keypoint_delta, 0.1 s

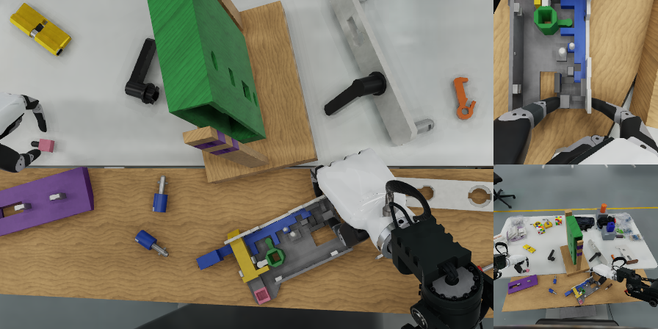R -71 835 12, -39 90 -18, -43 -1 90, 31, tips -3 110 204, -4 161 211, -13 120 143, -34 125 144, -52 130 146. L -486 822 112, 22 95 -20, 18 17 97, 29, tips 11 111 206, 12 160 211, 20 119 144, 41 125 145, 59 131 146. Camera 859, -21 97 8, 98 21 0

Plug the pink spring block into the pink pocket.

R500500500487500528513500472t500499500i500500500 L500501498501501506499499494t500500500i500500500m500500500
